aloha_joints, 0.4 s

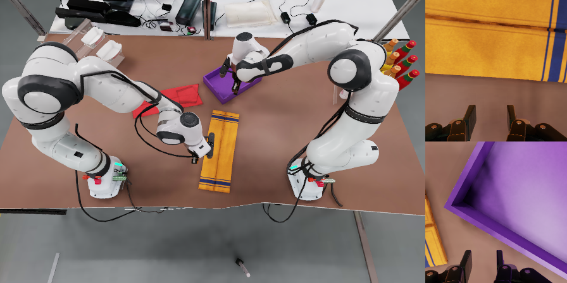R joints -1 29 39 -115 -21 131 -17, 456 -167 102, -7 -1 -100, 93 -36 -6, 32. L joints -27 18 -52 -142 16 152 2, 56 55 74, -12 -3 -99, -99 5 12, 36. Camera -245 -20 1088, 36 -1 -93, 1 -100 1
[-0.475, 0.313, -0.909, -2.483, 0.273, 2.648, 0.035, 0.42, -0.010, 0.498, 0.688, -1.999, -0.369, 2.285, -0.290, 0.38]

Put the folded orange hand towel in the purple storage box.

[-0.718, 0.298, -0.814, -2.436, 0.446, 2.614, -0.240, 0.42, -0.024, 0.408, 0.780, -2.121, -0.328, 2.333, -0.363, 0.38]
